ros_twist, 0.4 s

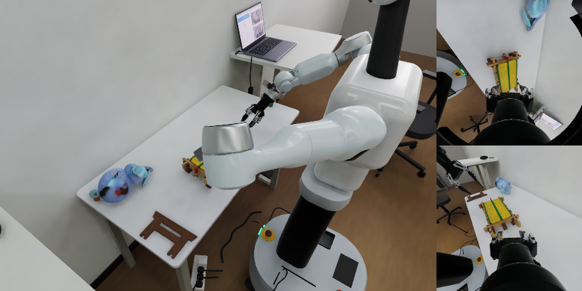R 486 -180 119, 36 63 -69, 83 -55 -7, 62. L 456 124 194, 39 -53 -75, 81 -19 55, 73. Camera -2 800 962, 41 -62 -67, -84 -55 0

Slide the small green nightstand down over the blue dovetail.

right_twist: {linear: {x: 0.005, y: -0.116, z: -0.003}, angular: {x: 0.04, y: 0.02, z: -0.24}}
right_gripper: {position: 0.062}
left_twist: {linear: {x: -0.037, y: -0.033, z: 0.017}, angular: {x: -0.32, y: -0.11, z: 0.02}}
left_gripper: {position: 0.074}
